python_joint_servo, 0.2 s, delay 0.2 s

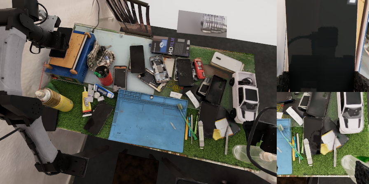R joints -14 77 99 -85 -6 -11, 273 -356 298, 45 0 -89, -3 -100 -1, 94. L joints 13 132 141 -80 3 8, 497 417 176, 32 2 -95, 7 -100 0, 74. Camera 183 -2 746, 28 5 -96, 19 -98 0
right.servo_j([-0.245, 1.348, 1.721, -1.484, -0.103, -0.194])
right.gripper.move(0.094)
left.servo_j([0.222, 2.308, 2.467, -1.400, 0.054, 0.140])
left.gripper.move(0.074)

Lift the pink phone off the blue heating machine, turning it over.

right.servo_j([-0.224, 1.349, 1.680, -1.452, -0.255, -0.144])
left.servo_j([0.207, 2.208, 2.365, -1.391, 0.188, 0.111])
left.gripper.move(0.058)
